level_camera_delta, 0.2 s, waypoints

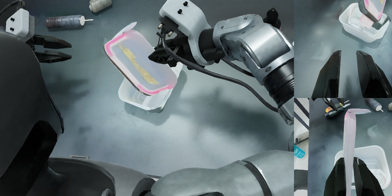R -118 559 310, -87 46 20, 40 38 84, 10. L -306 592 357, 84 53 6, 8 -1 -100, 19. Camera 715, -22 90 37, 97 23 0

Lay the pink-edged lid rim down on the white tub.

R505495512493505505490 L500500500500500500501
